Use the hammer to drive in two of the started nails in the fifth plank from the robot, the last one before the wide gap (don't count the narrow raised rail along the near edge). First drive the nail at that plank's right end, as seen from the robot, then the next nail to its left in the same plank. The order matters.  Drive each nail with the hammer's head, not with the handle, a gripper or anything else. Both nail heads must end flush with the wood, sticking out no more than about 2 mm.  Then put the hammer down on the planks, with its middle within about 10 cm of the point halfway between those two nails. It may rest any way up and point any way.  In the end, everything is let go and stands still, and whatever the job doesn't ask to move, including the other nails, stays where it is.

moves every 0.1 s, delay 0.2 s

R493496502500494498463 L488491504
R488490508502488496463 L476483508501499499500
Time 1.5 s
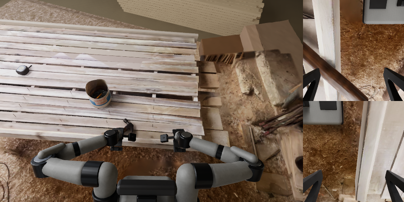C557 R543772346500600501500499600089e597686295 L454774348501600500500500400089e398686294

R464488515503483495477 L461473524504491496482
R448488521504482494500 L455470534505486493482
R433490522503483496500e459503555 L453474544506483492473
R432492523503485496500e452501553 L458480546505483490483e501490497
R432493526504486496500 L466483552506484490478
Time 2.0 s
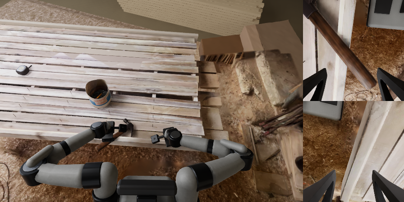C557 R525770351507600502474499597051e587688308 L438762360511599505515503401062e396679289

R430496523503486497500 L470482556507484491488
R431499521503486496500 L478484560507485490494
R431500521503486496500 L478492558505485489500
R430502521502485497500 L482499557504484488500
R430504521502486497500 L486499558504484488500
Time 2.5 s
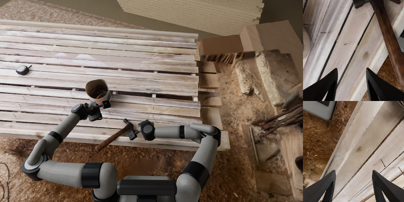C557 R493770363513599508454499589051e560692328 L422752390525595521544508411040e398681295

R432507522502486496500 L492502558505484488500
R431509521502484497500 L496505557505483488500
R443514517502487498500 L501511546504484489500
R454517514501492499500e450510495 L503512538504486490500
R472518509500496500500e466507495 L504512524502490493500
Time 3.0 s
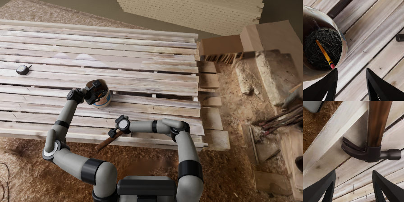C557 R462776375518597514433501574051e532697334 L416750419535585539570504429040e404693311

R486516507 L503510515502492495500
R494510502 L501507507501495498500
R499504504 L498506502
R498499504 L497505500
R498498504 L497504500
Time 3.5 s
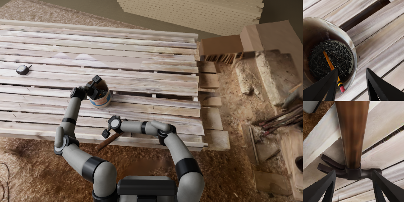C557 R455783377518597513432503573051e521700332 L419752426538580546577500436040e409699317

R499498504 L497504500
R499498504 L497504500
R500499503 L498503499
R500499502 L499502499
hold
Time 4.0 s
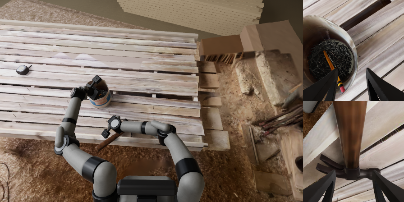C557 R455782377518597514431502572051e521701332 L418753426537581546578500437040e410699317

hold
hold
R503505500502500501500 L504504500
R505511499503501502500 L508509500
R509522500 L514519504
R510530503501502501500 L518526510
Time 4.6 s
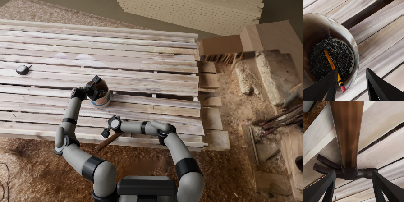C557 R455783378516597517430499572051e521702332 L418755426536581547579501438040e411701318

R507529503 L517526512
R505525502 L511521510
R502517501 L507512508
R498511498 L506507507
R497505498500500500460 L503504504500501500460
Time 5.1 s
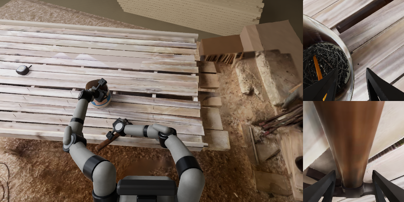C557 R459796380516597518432497574051e522708332 L424765430537581546578499438040e416705322

R498502499500500500460 L502501501500501500460
R499501499500500500463 L502498501501501500475
R500501499500500500475 L502497501501501500493
R500501499500500500475 L502498501500501500494
R500501499500500500475 L503498501500501500494
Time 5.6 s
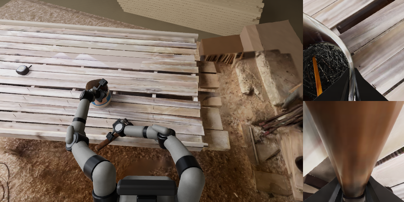C557 R458797379516597518432497573026e522709332 L424767431536581546579500438006e417706324

L502498501
L502499500
L502499500
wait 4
R504486500
R508471500500499499490
R523454505500495493490
R539443516503492487490
R546447517503488482490
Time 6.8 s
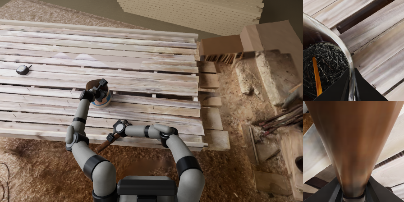C557 R462790377518597517429501570026e526703332 L424767431536581546579500438006e417706324

R550457517502486479490
R552464515502485479490
R552464516503486480490
R554465518503486480490e511459489
R557467519503487480490e509460487
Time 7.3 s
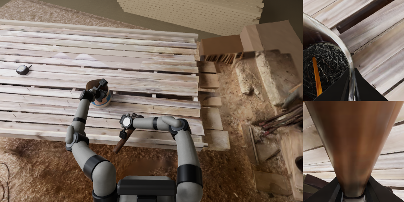C557 R485773381542587526416526548026e535684332 L424767431536581546579500438006e417706324

R557469520504487481490
R555471520504487482490
R556473520503487482490
R558474521503487483490
R559476521504487483490
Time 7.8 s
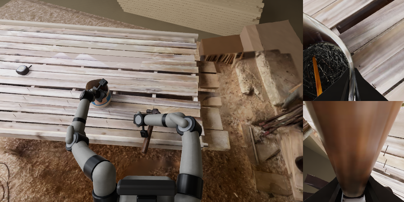C557 R514764387561569540421555526026e541671327 L424767431536581546579500438006e417706324

R559477521504487482490e509482487
R558479522504487482490
R557480523504487482490
R557482524504487482490
R557483525504487482490e523502495
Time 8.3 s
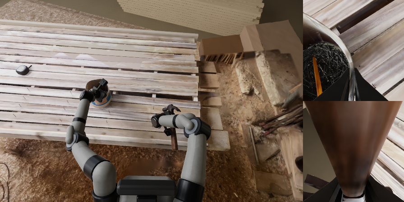C557 R544761394565550557436577506026e548665323 L424767431536581545579500438006e417706324

R557485526505487482490e527507496
R559490524505488482490
R558496523503487481490
R554497525504487481490e521519501
R550498529505486482490e523526502
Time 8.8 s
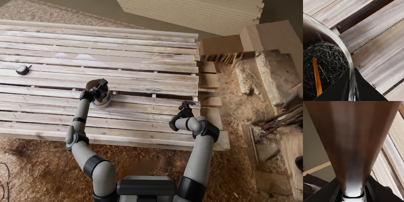C557 R573762403560529574465593492026e556670322 L424767431536581545579500438006e417706324

R553503529505488483490
R550508525504492488490
R542510524503496493490
R525506521504498496490
R515500519505499498490e509521500
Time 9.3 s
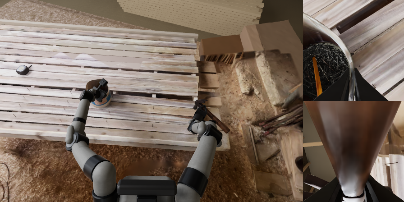C557 R598770413550515586490599488026e564684324 L424767431536581545579500438006e417706324

R503494514504499500490e508510499
R503488509504501500490
R508483506504502498490
R508482506504502498490
R507481507505501498490
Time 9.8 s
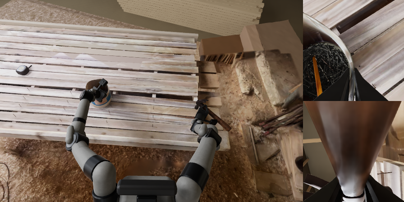C557 R598775417547515587490599488026e566692324 L424767431536581545579500438006e417706324

R507481507505501499490
R506483507504501499490
R503487506503501499490
R499493504
R498498501
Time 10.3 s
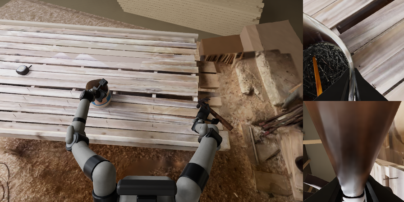C557 R601771418548512587492599491026e566691324 L424767431536581546579500438006e417706324

hold
hold
R533443530506502501490
R568386560511504502490
R561390550513504498490
R531434517509503496490
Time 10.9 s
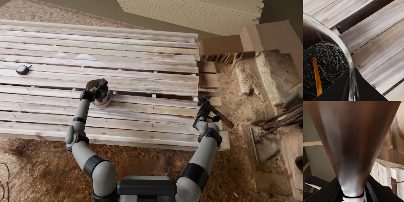C557 R611757429549512586487599494026e566690324 L424767431536581546579500438006e417706324

R497505499
R485536498493498503490
R466590487486496507490
R448637476480494510490e495549508
R430673454474493512490e493562506
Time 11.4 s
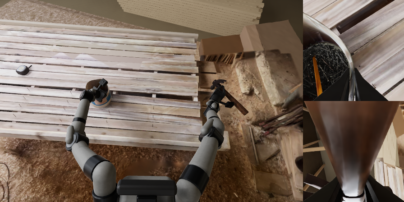C557 R616745433551505586489599501026e566689324 L424767431536581546579500438006e417706324

R418690434470492514490
R476551480491497504490
R500500500500500500490
R500500500500500500490
R497500501
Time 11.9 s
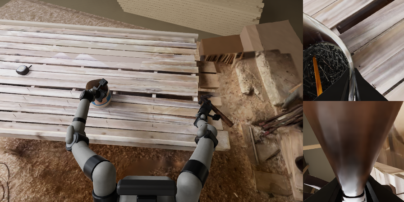C557 R606776425549518585484598489026e564700325 L424767431536581546579500438006e417706324

R496504500
R497504500
R497504500
R525438515505501498490
R553371531512504496490
R551379529514504494490
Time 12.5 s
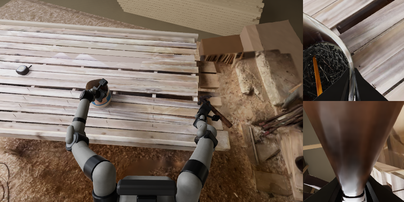C557 R605775426547522585481597486026e565697325 L424767431536581546579500438006e417706324

R533428513510503495490
R503498499
R487533497494498503490
R461590487487495507490
R444637476481494509490
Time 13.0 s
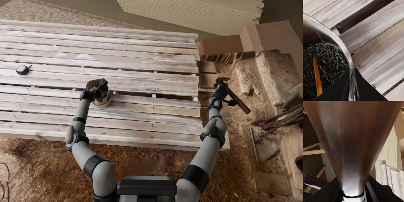C557 R620743433553508585486599499026e566690324 L424767431536581546579500438006e417706324

R427671454475492512490
R412686436471491515490
R473552480490497505490
R505473510498498502473
R529414521507501497473
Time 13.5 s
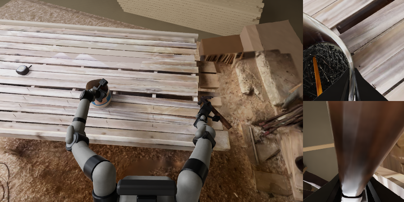C557 R607779426549521584481597487029e564701325 L424767431536581546579500438006e417706324

R556360529519504490474
R551387521517505491475
R532442507509504494475
R476571485490498505475
R432667472476492513490
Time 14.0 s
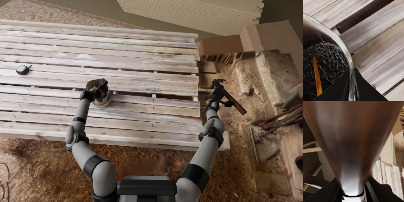C557 R624735434555501584490599505026e566691324 L424767431536581546579500438006e417706324

R408700451470490516490
R406686437472491515490
R470551482489495506471
R500500500500500500475
R500500500500500500475
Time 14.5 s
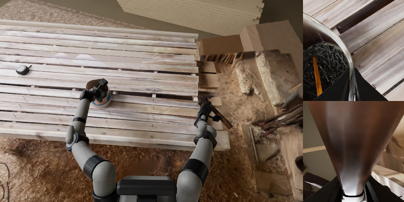C557 R608777427549521584481597487026e564702326 L424767431536581546579500438006e417706324

R495505499498499501475
R493508499498498501490
R495507498
R521440511507500494490
R546371525516502488490
R546383524516503489490
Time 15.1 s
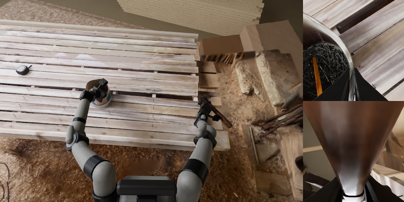C557 R606776426548522585480597486026e564699325 L424767431536581546579500438006e417706324

R533431511510503493490
R505498498
R489531496495498503490
R461589486487495507490
R443638475481494510490
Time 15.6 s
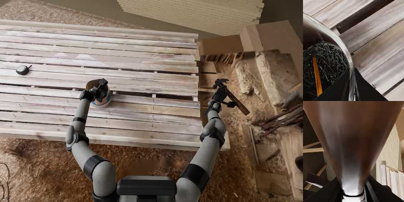C557 R620746432553504585490600501026e567692324 L424767431536581546579500438006e417706324

R426671452475493512490
R410686434471491515490
R465558479488495508474
R500500500500500500474
R500500500500500500475
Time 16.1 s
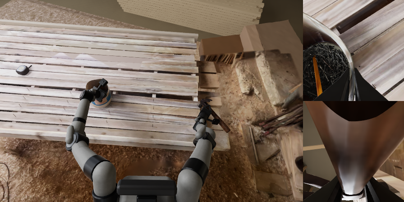C557 R606783423550521584483597485026e564705325 L424767431536581546579500438006e417706324

R497505497498499501475
R494508498497499502475
R497506498
R496508497
R496508497
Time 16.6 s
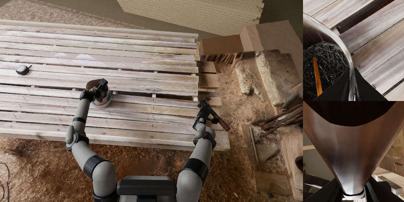C557 R606783423549520585483598486026e565702325 L424767431536581546579500438006e417706324

R496492497
R497475497499499502490
R495464494
R497461490503499500490
R502471488504500499490
R504486487503501498490
R503496491e510497494
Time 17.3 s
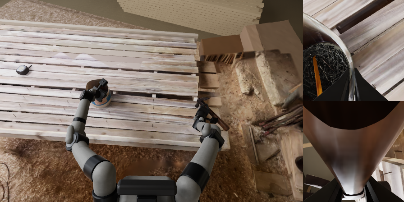C557 R600773419545524586479596484026e569691323 L424767431536581546578500438006e417706324

R502498497e508500496
R505495501
R506495501
R505495501
R503496501
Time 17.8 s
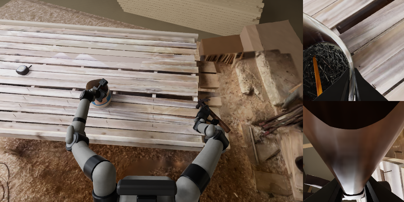C557 R600773416546524585480596483026e571688321 L424767431536581546578500438006e417706324

R503496501
R502497501
R502498501
R501498501
hold
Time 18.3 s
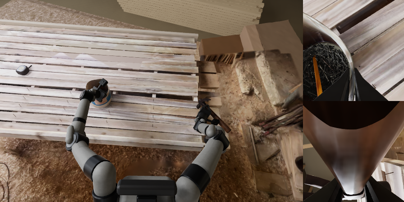C557 R601772416546523586480597484026e571688321 L424767431536581546578500438006e417706324

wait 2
R535445533508504500490
R571390565515508499490
R560399552515507497490
R521449518508502498490
R489513501497497502490
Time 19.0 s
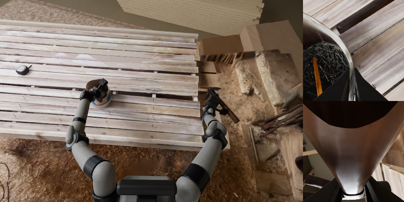C557 R624737432556505583484599505026e570688322 L424767431536581546578500438006e417706324

R480533500494496504490
R459585489487494507490
R437633480482492511490
R419671456475491513490
R402687438471490516490
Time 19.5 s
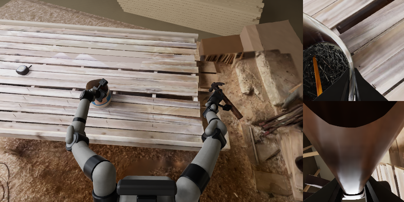C557 R615759430552517584479597493026e568691323 L424767431536581546578500438006e417706324

R466548484492496506490
R500500500500500500473
R500500500500500500475
R496503498499499501475
R493506498497499502475
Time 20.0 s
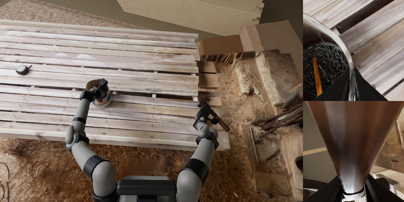C557 R606784423550526583476596485027e566703325 L424767431536581546578500438006e417706324

R495506498
R493507498498499502490
R493507498498499502490
R493490499498498502490
R495471499498498501490
R493459497500498501490
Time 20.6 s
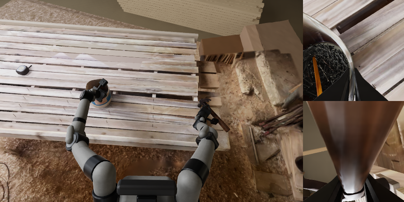C557 R605783422549528582474595483027e567699324 L424767431536581546578500438006e417706324

R492456494501498501490
R496471489
R498488487
R499500491
R501501496
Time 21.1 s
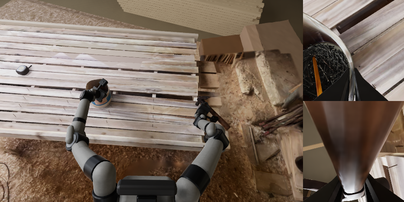C557 R598770418545530584473594481027e571686321 L424767431536581546578500438006e417706324

R502497501
R503496501
R503496501
R503496501
R503496501
R502497501
R502498500
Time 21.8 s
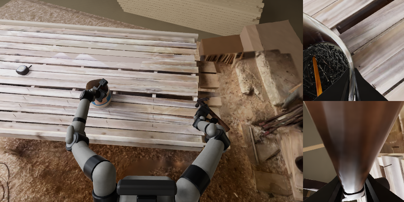C557 R598772417545531584472594480027e572685320 L424767431536581546578500438006e417706324

hold
hold
hold
hold
hold
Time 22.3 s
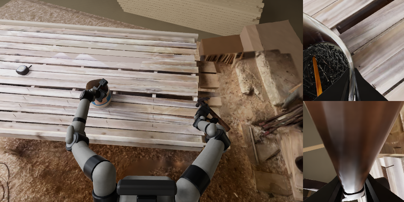C557 R598771417546531584473594480027e571685321 L424767431536581546578500438006e417706324

R535447536504503502490
R570394572508507504490
R557402559511506502490
R519452523506502501490e488498506
R489513502496497503490
R477535501493495504490
R458586488488494507490
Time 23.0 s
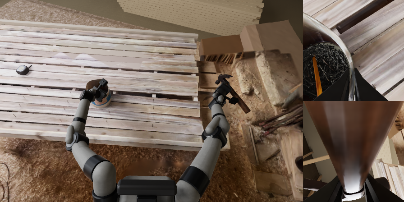C557 R623738434554522581471595493027e567685323 L424767431536581546578500438006e417706324

R442635475481493510490
R426674451475493513490
R410691432471492516490
R466553480490496507490
R500500500500500500490
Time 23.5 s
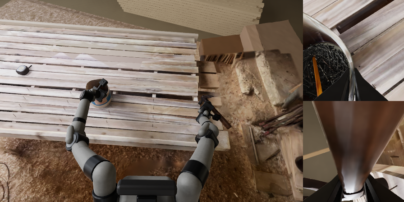C557 R609780424549539578465591477027e565698326 L424767431536581546578500438006e417706324

R500500500500500500490
R497497502
R496500502
R495502501
R495502501
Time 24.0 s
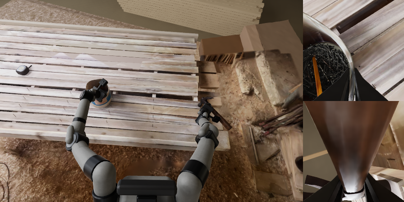C557 R607782424548541578464590475027e566697325 L424767431536581546578500438006e417706324

R495485500501498499490
R497468499502497498490
R493461495505496495490
R488466489507496493490
R487485485505497495490
R489501485502499497490
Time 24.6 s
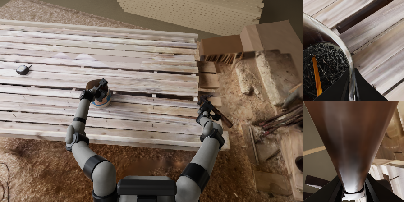C557 R602769422545533583471593478027e569689323 L424767431536581546578500438006e417706324

R496503491
R500501496e506500497
R502498500e506500497
R502499500
R500504498
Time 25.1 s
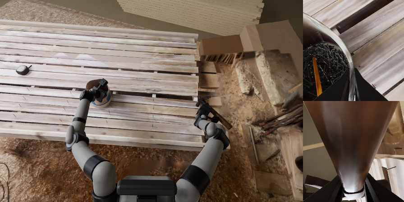C557 R600769418545531584474594479027e571685321 L424767431536581546578500438006e417706324

R499503498
R499502499
hold
hold
hold
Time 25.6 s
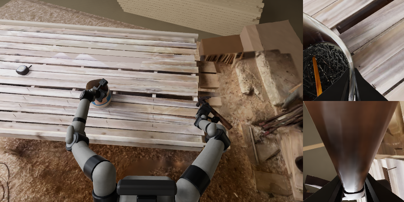C557 R600770418545532584474594479027e571685320 L424767431536581546578500438006e417706324

hold
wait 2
R515441539510501492490
R531381577521502484490
R521398563519501489490
R500455524508499497490
